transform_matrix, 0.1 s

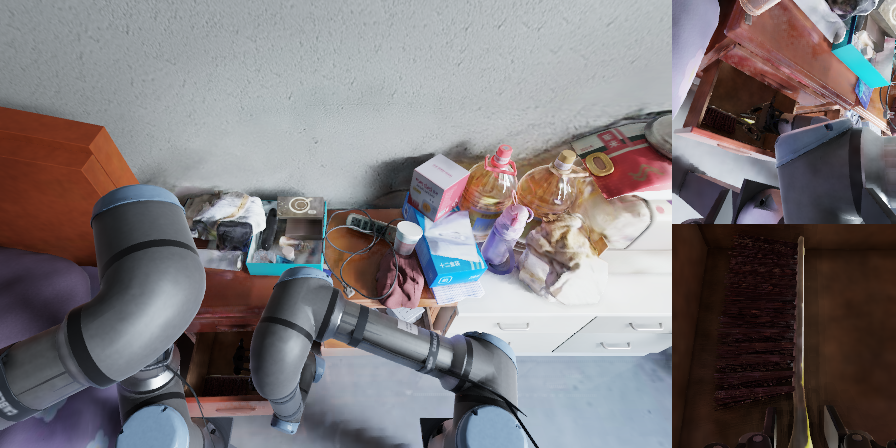R 272 278 38, -1 44 -90, 100 5 2, 36. L 81 508 640, 43 -49 -76, 25 -74 62, 88. Camera -98 -43 1299, 64 2 -77, 1 -100 -2
right matrix: -0.049 0.999 -0.006 0.272 0.895 0.047 0.444 0.278 0.444 0.016 -0.896 0.038; gripper: 0.036
left matrix: 0.867 0.251 0.431 0.081 0.459 -0.741 -0.491 0.508 0.196 0.623 -0.757 0.640; gripper: 0.088

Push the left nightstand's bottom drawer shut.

right matrix: -0.050 0.999 -0.006 0.271 0.894 0.047 0.445 0.277 0.445 0.017 -0.895 0.055
left matrix: 0.867 0.251 0.431 0.081 0.459 -0.741 -0.490 0.508 0.196 0.623 -0.758 0.640
